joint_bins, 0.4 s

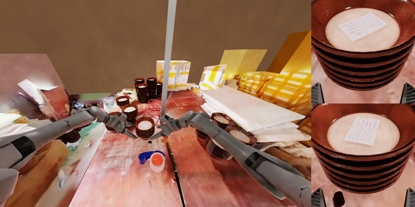R joints -25 -37 -36 -111 19 -55 39, 538 24 71, 30 65 -70, 91 -42 0, 119. L joints 11 64 51 -84 -32 12 -60, 552 190 68, 18 -68 -71, -97 -26 0, 119. Base. Camera 42 23 644, 86 -1 -51, 0 -100 0

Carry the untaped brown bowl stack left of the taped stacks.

128 129 127 130 127 130 128 253 128 126 129 130 128 127 129 252 128 128 128
